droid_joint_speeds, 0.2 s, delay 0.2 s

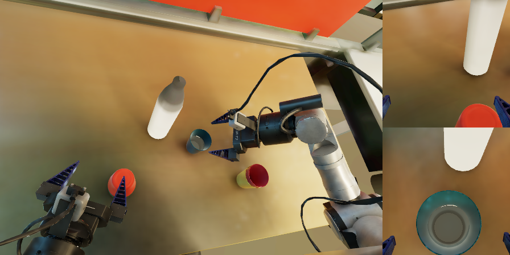R joints -24 -39 13 -106 -69 78 -135, 375 -108 128, 17 64 -75, 97 -26 0, 103. L joints 50 47 -5 -140 33 -1 95, 268 223 194, 87 -38 -31, -39 -92 0, 103. Camera 158 198 716, 37 -35 -86, -13 -94 32

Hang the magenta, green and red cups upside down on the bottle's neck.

[0.00, 0.00, 0.00, 0.00, 0.00, 0.00, 0.00, 0.00, -0.12, 0.43, -0.32, 0.39, -0.11, -0.48, -0.12, 0.00]
